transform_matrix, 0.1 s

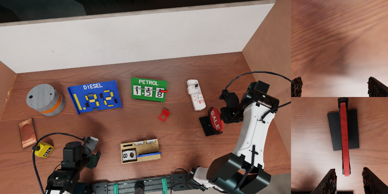R 245 -422 194, 16 1 -99, 5 -100 0, 30. L 184 221 75, 50 -12 -86, -42 -90 -12, 68. Camera 49 -50 878, 45 -3 -89, -10 -99 -2
right matrix: 0.986 0.049 0.160 0.245 0.048 -0.999 0.006 -0.422 0.160 0.002 -0.987 0.194; gripper: 0.030
left matrix: 0.757 -0.422 0.500 0.184 -0.424 -0.898 -0.116 0.221 0.498 -0.124 -0.858 0.075; gripper: 0.068

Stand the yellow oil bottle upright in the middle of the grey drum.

right matrix: 0.986 0.048 0.161 0.245 0.048 -0.999 0.006 -0.422 0.161 0.002 -0.987 0.194
left matrix: 0.812 -0.170 0.558 0.189 -0.220 -0.975 0.023 0.257 0.540 -0.141 -0.830 0.079; gripper: 0.073
